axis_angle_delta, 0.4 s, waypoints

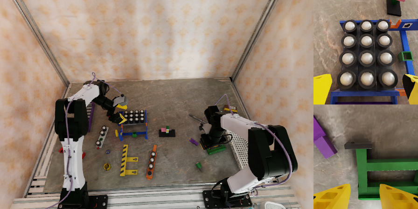R 235 -282 38, -3 -2 -100, 24 -97 1, 36. L 428 158 73, -9 -71 -70, -99 -2 16, 92. Camera -119 16 833, 62 -4 -78, -5 -100 2

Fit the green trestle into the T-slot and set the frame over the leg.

right position: 0.0 0.3 -0.7; rotation: 0.48 0.32 0.82 1.8; gripper: 3.6
left position: -0.1 -0.3 -0.8; rotation: 0.20 0.61 0.76 1.0; gripper: 9.3
